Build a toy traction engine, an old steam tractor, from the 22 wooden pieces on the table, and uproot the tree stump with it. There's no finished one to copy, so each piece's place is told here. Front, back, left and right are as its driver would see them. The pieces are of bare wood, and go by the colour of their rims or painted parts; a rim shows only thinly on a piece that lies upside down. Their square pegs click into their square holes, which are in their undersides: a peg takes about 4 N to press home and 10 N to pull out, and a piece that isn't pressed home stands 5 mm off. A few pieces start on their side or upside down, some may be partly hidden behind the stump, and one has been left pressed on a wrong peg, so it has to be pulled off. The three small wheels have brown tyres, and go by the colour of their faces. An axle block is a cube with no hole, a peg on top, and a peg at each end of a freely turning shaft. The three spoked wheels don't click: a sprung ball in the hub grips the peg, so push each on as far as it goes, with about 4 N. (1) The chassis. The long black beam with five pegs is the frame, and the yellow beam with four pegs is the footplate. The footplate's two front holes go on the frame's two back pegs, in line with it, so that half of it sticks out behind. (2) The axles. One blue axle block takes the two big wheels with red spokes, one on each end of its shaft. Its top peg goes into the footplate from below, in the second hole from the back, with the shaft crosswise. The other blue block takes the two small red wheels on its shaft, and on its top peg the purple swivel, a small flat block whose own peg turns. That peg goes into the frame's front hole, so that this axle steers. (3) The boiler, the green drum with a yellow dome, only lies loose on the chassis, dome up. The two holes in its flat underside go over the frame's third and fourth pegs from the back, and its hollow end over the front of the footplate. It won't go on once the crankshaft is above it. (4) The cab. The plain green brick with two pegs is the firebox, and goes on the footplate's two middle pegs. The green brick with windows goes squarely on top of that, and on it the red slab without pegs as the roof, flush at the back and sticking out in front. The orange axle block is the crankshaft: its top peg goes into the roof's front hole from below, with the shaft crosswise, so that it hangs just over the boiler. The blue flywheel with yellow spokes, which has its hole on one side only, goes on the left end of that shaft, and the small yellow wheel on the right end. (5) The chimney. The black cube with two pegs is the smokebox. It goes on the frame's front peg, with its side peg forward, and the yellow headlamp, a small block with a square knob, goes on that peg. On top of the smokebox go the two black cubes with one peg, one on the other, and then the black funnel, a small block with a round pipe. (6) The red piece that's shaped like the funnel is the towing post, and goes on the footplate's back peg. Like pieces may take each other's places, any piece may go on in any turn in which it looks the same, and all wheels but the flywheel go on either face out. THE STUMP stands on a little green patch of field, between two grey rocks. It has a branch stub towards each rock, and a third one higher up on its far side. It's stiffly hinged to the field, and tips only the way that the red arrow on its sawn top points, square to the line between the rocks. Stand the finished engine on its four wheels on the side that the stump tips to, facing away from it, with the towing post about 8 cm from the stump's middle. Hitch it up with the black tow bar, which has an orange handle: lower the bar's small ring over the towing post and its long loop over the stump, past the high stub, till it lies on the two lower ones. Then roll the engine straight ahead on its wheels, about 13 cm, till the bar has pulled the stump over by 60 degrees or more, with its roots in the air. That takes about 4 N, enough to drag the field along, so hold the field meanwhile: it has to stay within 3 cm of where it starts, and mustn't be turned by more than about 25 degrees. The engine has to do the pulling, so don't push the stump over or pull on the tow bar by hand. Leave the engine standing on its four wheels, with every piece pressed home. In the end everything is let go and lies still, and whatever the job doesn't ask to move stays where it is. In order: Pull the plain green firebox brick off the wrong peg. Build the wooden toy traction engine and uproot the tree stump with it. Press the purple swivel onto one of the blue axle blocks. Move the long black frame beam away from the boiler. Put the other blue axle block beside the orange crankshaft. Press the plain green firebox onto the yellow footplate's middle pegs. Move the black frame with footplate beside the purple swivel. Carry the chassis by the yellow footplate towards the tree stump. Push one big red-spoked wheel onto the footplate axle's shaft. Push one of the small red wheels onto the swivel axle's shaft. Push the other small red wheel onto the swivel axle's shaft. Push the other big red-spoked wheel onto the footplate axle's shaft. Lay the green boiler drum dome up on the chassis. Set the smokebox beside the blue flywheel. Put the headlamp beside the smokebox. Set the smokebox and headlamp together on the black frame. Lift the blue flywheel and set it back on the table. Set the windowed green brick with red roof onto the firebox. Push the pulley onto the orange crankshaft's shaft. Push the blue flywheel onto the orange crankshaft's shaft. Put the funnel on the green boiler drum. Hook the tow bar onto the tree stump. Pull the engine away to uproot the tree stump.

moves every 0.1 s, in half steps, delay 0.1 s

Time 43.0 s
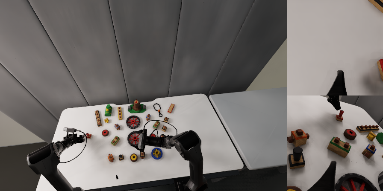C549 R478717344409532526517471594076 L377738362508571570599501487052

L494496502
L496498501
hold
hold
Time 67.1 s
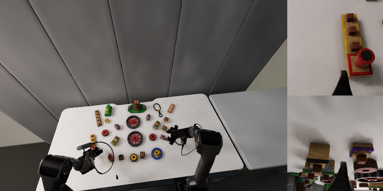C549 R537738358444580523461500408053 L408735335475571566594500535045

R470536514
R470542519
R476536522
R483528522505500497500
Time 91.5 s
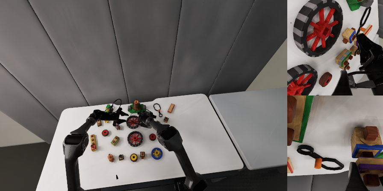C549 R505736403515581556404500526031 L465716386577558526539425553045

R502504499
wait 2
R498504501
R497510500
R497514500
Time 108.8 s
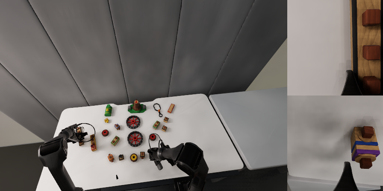C549 R543732324553581524458500591045 L376746358489597523591500542038

hold
hold
hold
hold
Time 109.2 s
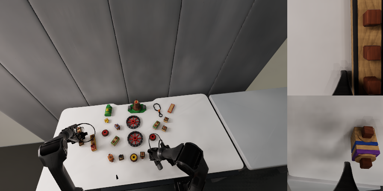C549 R543732324553581524458500591045 L376746358489597524590500543044

hold
hold
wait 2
L504482495
L506464488
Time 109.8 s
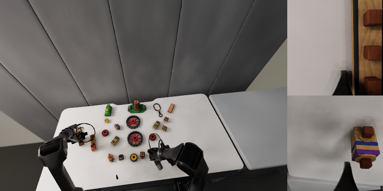C549 R543732324553581524458500591045 L376746358488597523590501543044

L519436492495516503500
L532416497493532507500
L563418512487568516500
L583426527483598522500
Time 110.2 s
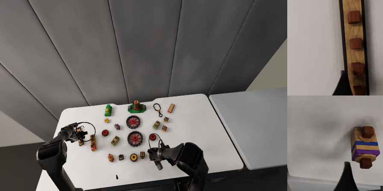C549 R543732324553581524458500591045 L379738357489597523594503534044

L597442536481616526508
L602454536480620527508
L600464534481620528500
L600470534481620528500
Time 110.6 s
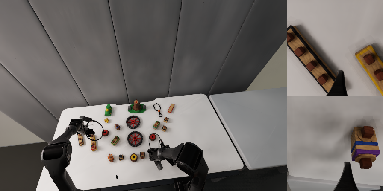C549 R543732324553581524458500591045 L396730362490597520594516471052

L600480534481620528500
L601490531479620530500
L601498531478618531500
L599502532478618531500
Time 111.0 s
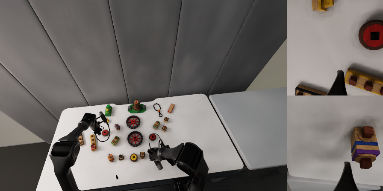C549 R543732324553581524458500591045 L414726369489597519552523417052

L598506531479618532500
L596510532480620531500
L596518532480620531500
L596526532480620531500
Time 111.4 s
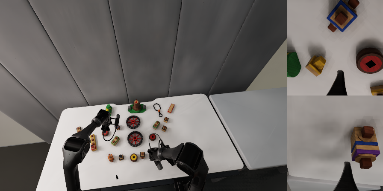C549 R543732324553581524458500591045 L431728374486597519485517403052

L579536525481602528500
L563544519483584524500
L531530510489548515500
L511514505494524509500
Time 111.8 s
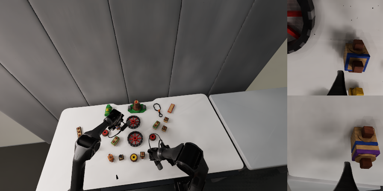C549 R543732324553581524458500591045 L444734379483597519434504425052

L498500501498508504500
L496496501
L496496501
L498496501
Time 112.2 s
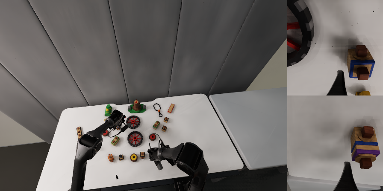C549 R543732324553581524458500591045 L445735379483597519429501429052

L497498500
hold
hold
hold
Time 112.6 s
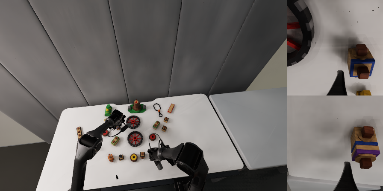C549 R543732324553581524458500591045 L445735379482597519429501430052

hold
hold
L492516506
L487532509
L485548513500498500500
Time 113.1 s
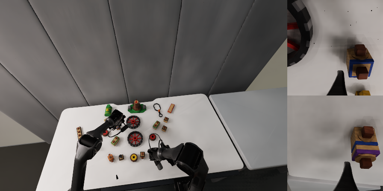C549 R543732324553581524458500591045 L444736379482597519429500430052

L486556518
L492550516
L496540515
L498522511
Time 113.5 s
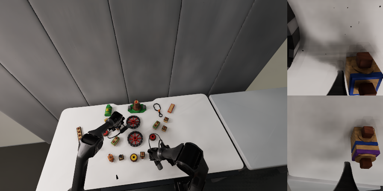C549 R543732324553581524458500591045 L442744380481597517429498429052

L500510510
L501504509
L500504507
L502504506
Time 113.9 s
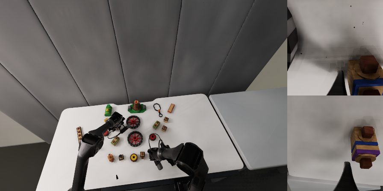C549 R543732324553581524458500591045 L442745381481597517429498430052

L502504506
L501504504502500499460
L500504503502498499460
L498502501500498500462
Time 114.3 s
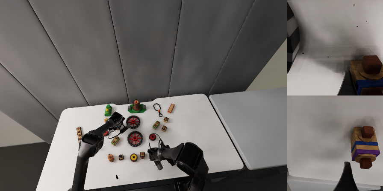C549 R543732324553581524458500591045 L442746381482597518429499430034

L500500500500498500469
L500500500500500500469
L500500500500500500469
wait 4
L500482497
L502462496
L490418465500488500490
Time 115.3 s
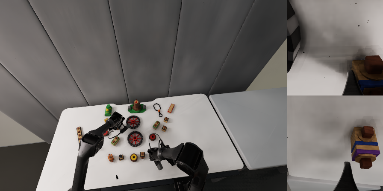C549 R543732324553581524458500591045 L442746381482597518429500429031

L479374436502474499490
L464372395502456499490
L455392365499444498490
L449434342499436498490
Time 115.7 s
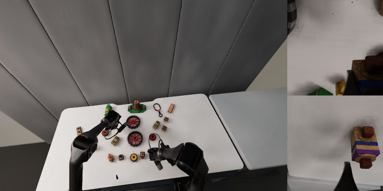C549 R543732324553581524458500591045 L438728372480596517441502419031

L445460333499434498490
L441488331499430498490
L440504334499430498490
L442530340502430499490
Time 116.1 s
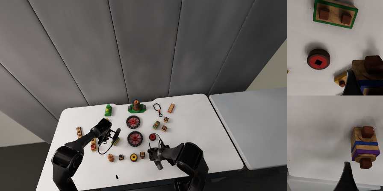C549 R543732324553581524458500591045 L428722344474596506476500403031

L444552346502432499490
L453588372502442499490
L462614395500452497490
L479602439502470496490
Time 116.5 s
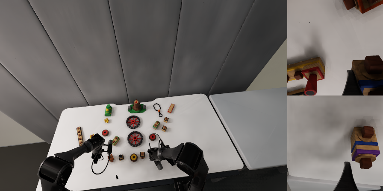C549 R543732324553581524458500591045 L419732320473596496512500401031

L492584471500486497490
L500552490
L501532494
L499516491
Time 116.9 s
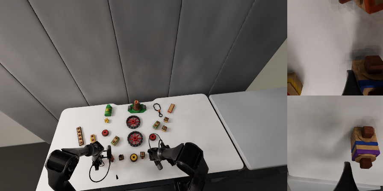C549 R543732324553581524458500591045 L418744316475597496521501402031

L497508490
L496504488
L496504488
L496504488
L498504487
L496504488498500501515
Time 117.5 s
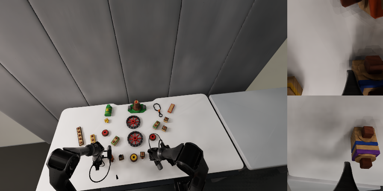C549 R543732324553581524458500591045 L418746316475597496521501402031

L497502492498500501515
L499502496500500500512
hold
hold
